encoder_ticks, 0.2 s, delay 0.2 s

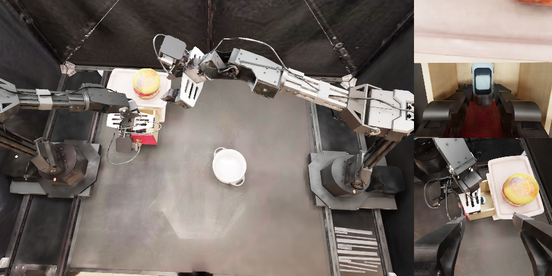R joints -17 15 -19 8 44 -12, 161 107 318, 12 75 -65, 99 -15 0, 58. L joints 30 -4 45 6 50 116, 149 246 48, 4 1 -100, 1 -100 -1, 30. Camera -199 -5 871, 37 0 -93, 4 -100 2
1858,2216,1828,2136,2554,1912,58,2384,2005,2558,2120,2614,3367,30

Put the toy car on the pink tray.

1858,2216,1828,2136,2554,1912,59,2392,1883,2462,2109,2818,3392,24
